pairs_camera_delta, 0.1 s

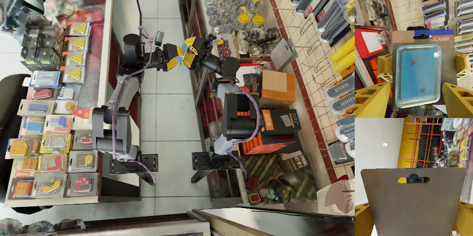R 31 -259 827, -90 -44 -6, -17 20 96, 91. L 6 -231 829, 96 -18 19, 16 -16 -97, 66. Camera 994, 3 -35 -94

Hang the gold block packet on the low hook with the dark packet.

R: position x=+0 y=-2 z=-1 rotation rx=+0.3 ry=+0.3 rz=+0.5 grip=-9 | L: position x=-16 y=-4 z=-2 rotation rx=+0.5 ry=-0.4 rz=-0.8 grip=-1
